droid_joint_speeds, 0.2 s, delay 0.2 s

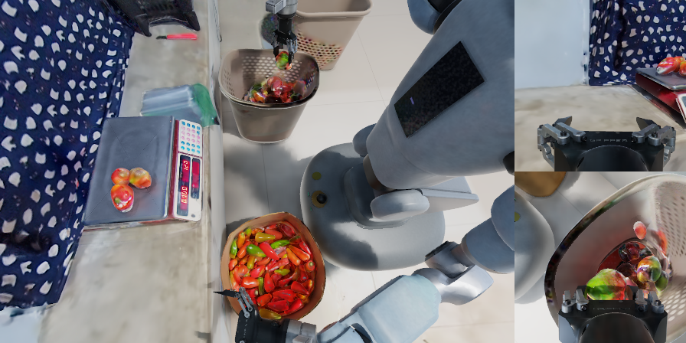R joints -128 17 83 98 14 -35 -71, 238 -529 38, -2 19 -98, 69 -71 -15, 62. L joints 67 -79 -56 -106 -4 23 39, 539 327 110, 93 -25 -28, -27 -96 0, 104. Camera 418 247 750, -4 -39 -92, -100 9 0

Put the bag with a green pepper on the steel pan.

[0.28, -0.21, -0.09, 0.10, 0.36, 0.26, 0.35, 0.53, 0.00, 0.00, 0.00, 0.00, 0.00, 0.00, 0.00, 0.00]
